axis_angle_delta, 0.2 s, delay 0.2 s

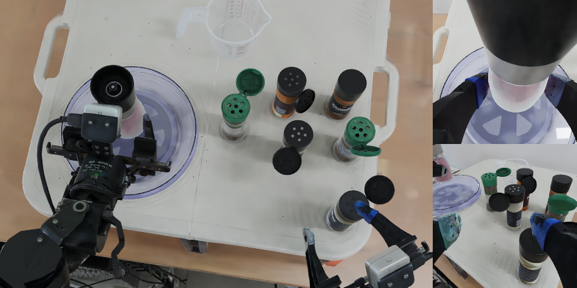R 216 -167 154, 81 58 -12, 58 -82 -4, 68. L 327 131 105, 89 -1 -45, -1 -100 1, 55. Camera 58 -42 911, 29 5 -96, 16 -99 0

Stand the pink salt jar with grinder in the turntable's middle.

right position: 0.0 0.0 0.0; gripper: 6.8
left position: 0.1 0.5 -3.3; rotation: 0.74 -0.35 0.57 1.0; gripper: 1.4
